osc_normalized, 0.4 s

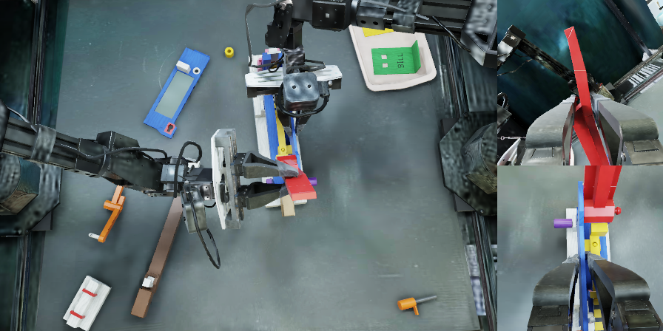R 48 -74 127, -66 -4 -75, -6 100 0, 5. L -62 -56 227, -14 -96 23, -78 -3 -62, 10. Camera -199 8 874, 24 0 -97, -4 -100 -1

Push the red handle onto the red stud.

[-0.004, 0.005, -0.001, 0.001, -0.003, 0.003, 0.39, 0.010, -0.004, 0.000, -0.005, -0.003, -0.003, -0.10]
